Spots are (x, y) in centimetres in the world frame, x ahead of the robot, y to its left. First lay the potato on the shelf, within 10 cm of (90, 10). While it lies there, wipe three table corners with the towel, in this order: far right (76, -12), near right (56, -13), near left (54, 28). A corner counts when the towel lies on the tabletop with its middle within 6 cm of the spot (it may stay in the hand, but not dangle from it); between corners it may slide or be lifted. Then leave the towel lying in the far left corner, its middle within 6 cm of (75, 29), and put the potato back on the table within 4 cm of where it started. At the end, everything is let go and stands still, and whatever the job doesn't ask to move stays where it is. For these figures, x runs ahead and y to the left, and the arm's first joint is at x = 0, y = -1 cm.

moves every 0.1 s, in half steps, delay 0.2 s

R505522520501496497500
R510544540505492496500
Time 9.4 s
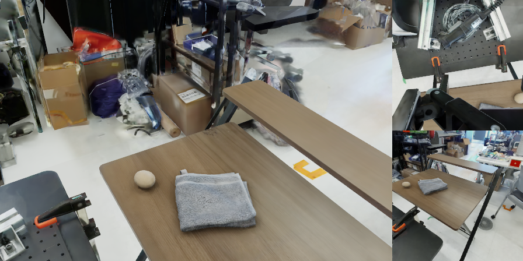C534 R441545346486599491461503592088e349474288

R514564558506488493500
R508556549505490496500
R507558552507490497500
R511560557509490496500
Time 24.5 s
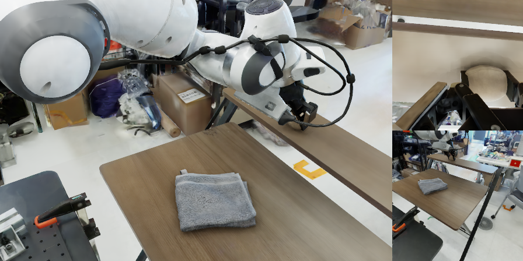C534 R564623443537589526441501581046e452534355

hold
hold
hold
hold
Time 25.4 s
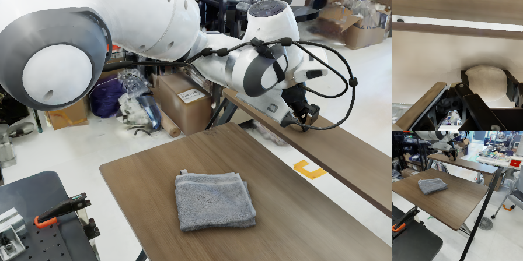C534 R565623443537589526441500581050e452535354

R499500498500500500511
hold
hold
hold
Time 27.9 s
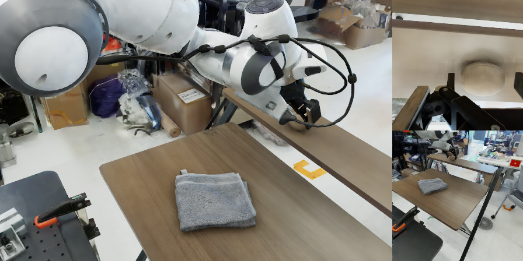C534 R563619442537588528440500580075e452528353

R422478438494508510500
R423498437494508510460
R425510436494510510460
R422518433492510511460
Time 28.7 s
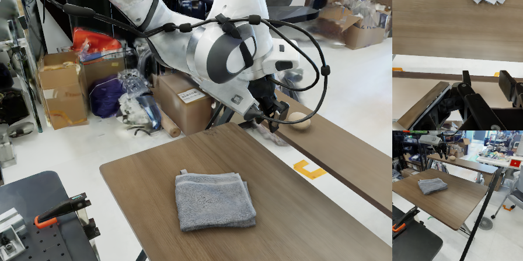C534 R541615428529593522441499581036e444502346

R454516453495510504479
R454516455495510504489
R452520454494510505500
R445526449494512505500
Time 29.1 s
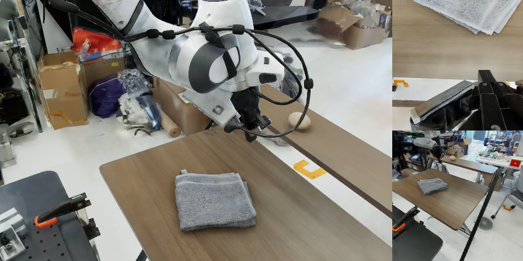C534 R531620421525595519443499582001e441497344

R461518461495510503500
R459518460495510503500
R456520459493510503500
R451522457493512503500
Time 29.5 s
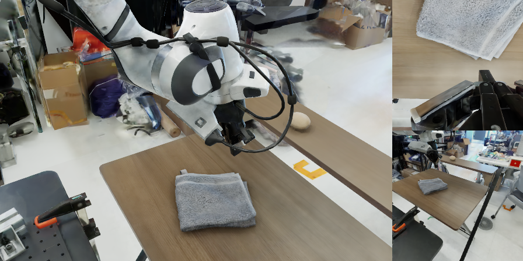C534 R522625414521597516444499583000e439493342

R462516467495510503500
R468514471494510501500
R477510475496508500500
R483508477496508500500
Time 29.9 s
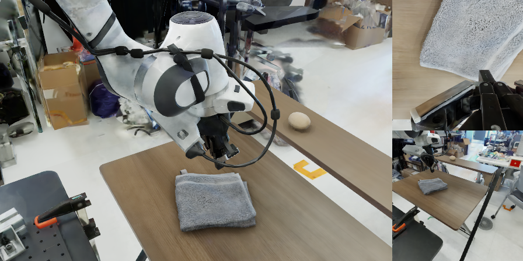C534 R513630408517598512446499584000e437491342

R489506481497508499500
R495502485497508499500
R499500489496508497500
R504498494496508497500
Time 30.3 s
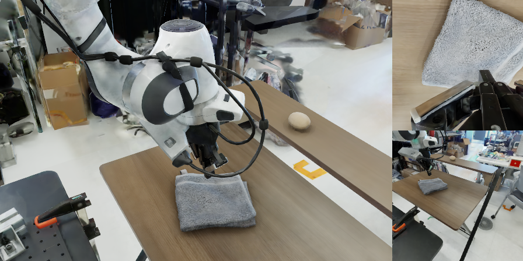C534 R507632404515598510447499585000e436489341

R505498496498508496500
R505498497498506496500
R507498497498506496500
R511496499498506496500
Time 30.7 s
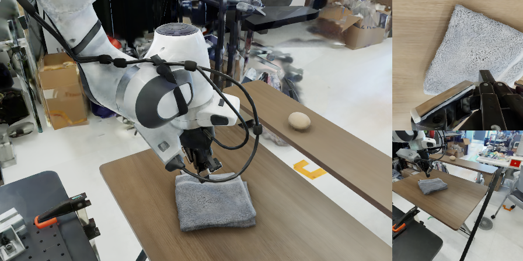C534 R504634402513599509448499585000e436489341

R516494501498506496500
R520492504498506496500
R522492505499506494500
R523492507499506494500
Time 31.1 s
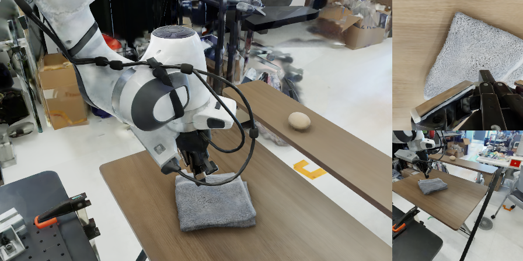C534 R502634401513599509448499585000e435488341

R523492507499506494500
R519494507498506496500
R515496508
R512498506
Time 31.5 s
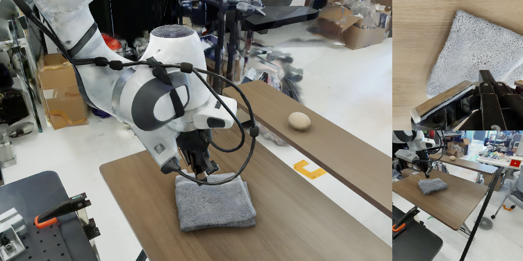C534 R503634400514599509449500586000e435488341

R508502503
R504504500
R501506497
R499508498
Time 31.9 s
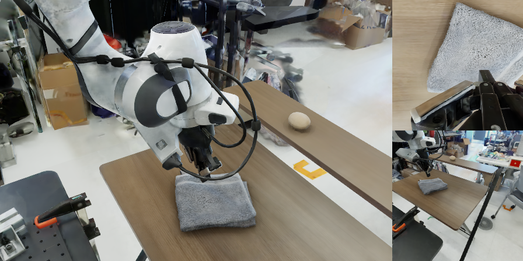C534 R505632401516598509451500587000e434488342

R498508501
R501506502
R501506502
hold
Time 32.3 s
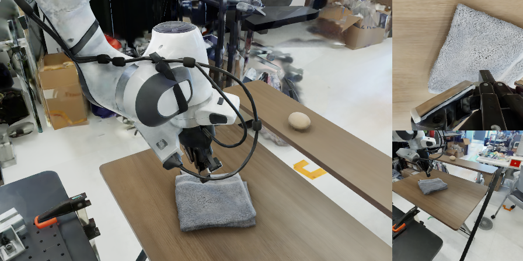C534 R505633401515599508451501587000e435488342

hold
hold
hold
hold
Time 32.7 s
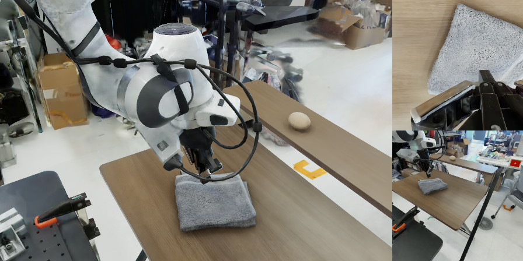C534 R505634401515599508451501587000e435489342

R509520518
R520542537
R522546541
R523568540
R523582534
R521572525
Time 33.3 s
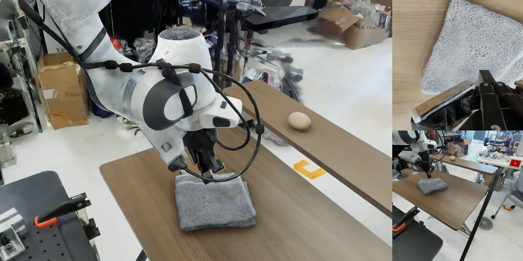C534 R507637405515599508450500587000e437493345

R518568518
R517558512
R513546509
R512536507
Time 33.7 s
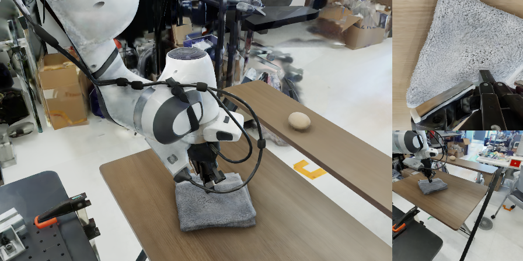C534 R508648408513599507450501587000e441501349

R512522506
R508518503
R521518492
R536518483
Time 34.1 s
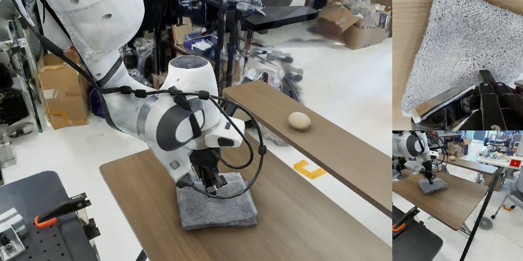C534 R509651409514599507450501587000e443504350

R561518469
R579518456
R575518453
R578518450
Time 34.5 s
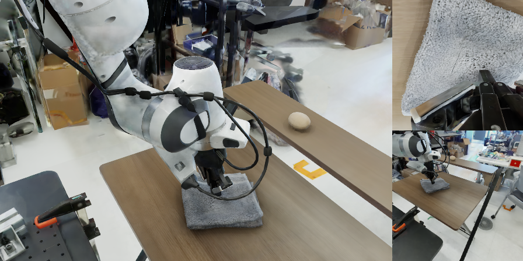C534 R514651407515599507451501587000e444505350

R576518455
R579516456
R563516466
R566516466504496503500
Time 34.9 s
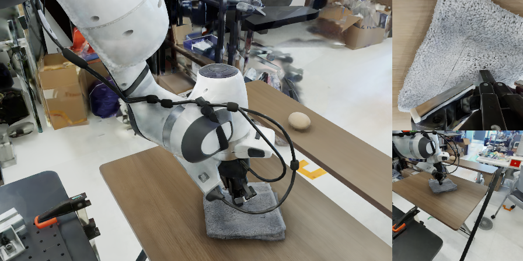C534 R526651400517598507452502588000e449509346

R570516465504496503500
R577516461504496503500
R564516467504496503500
R566516466504496503500
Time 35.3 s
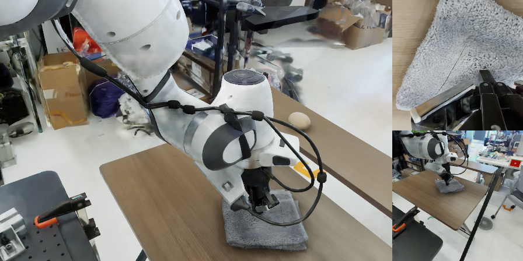C534 R536652394517598506452503588000e453512341

R570516467504496505500
R576514464504496505500
R566516471504498505500
R561516475506498504500
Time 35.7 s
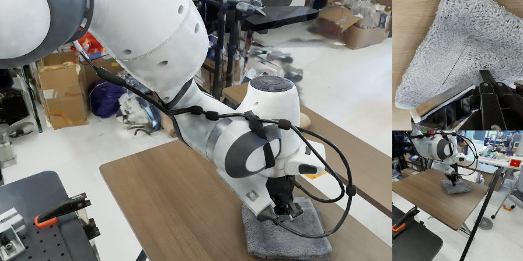C534 R547652388517598506451503587000e456517337

R551516482506498504500
R545514488506498504500
R537514489506498504500
R531514492508498503500
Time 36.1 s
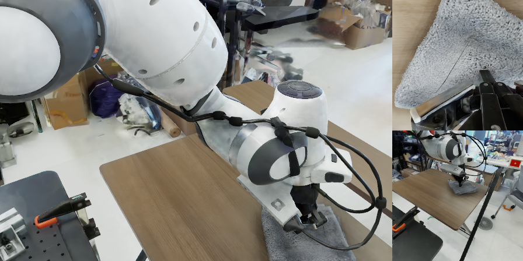C534 R556652382517598505451504587000e459522334

R524514495508498503500
R521514497508498503500
R518514496506498504500
R516514497507498506500
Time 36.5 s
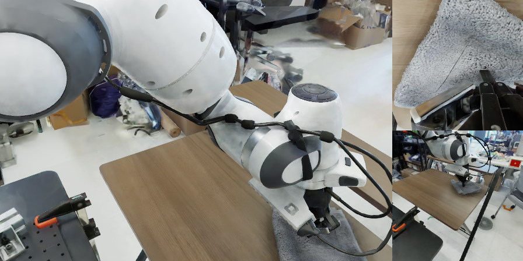C534 R561652380517598505451504587000e460525333

R515514495507498506500
R512514497508496503500
R508514498508496503500
R503514501508498503500
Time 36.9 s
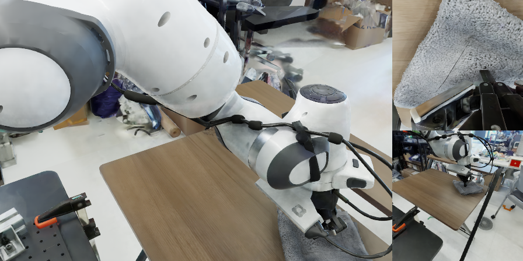C534 R563652379517598505452504587000e461527333

R500514504506498504500
R497514504506498504500
R497514504506498504500
R497514504506498504500
